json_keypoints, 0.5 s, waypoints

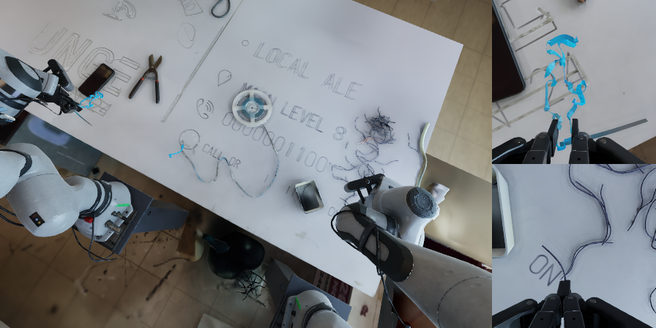R 379 -400 77, 0 0 -100, 68 -74 1, 3. L 249 731 87, 8 -5 -100, -47 -88 1, 19. Camera 169 -73 943, 21 11 -97, 46 -89 0
{"right": {"points": [378.4, -399.2, 196.8, 371.2, -391.4, 76.7, 386.5, -408.0, 76.8]}, "left": {"points": [239.3, 737.0, 206.1, 240.1, 713.2, 86.8, 258.6, 748.0, 86.5]}}

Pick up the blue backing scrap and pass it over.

{"right": {"points": [365.6, -284.4, 197.9, 358.4, -278.2, 77.9, 372.9, -292.3, 78.0]}, "left": {"points": [286.8, 628.2, 215.3, 292.1, 612.8, 95.9, 301.6, 630.4, 95.8]}}
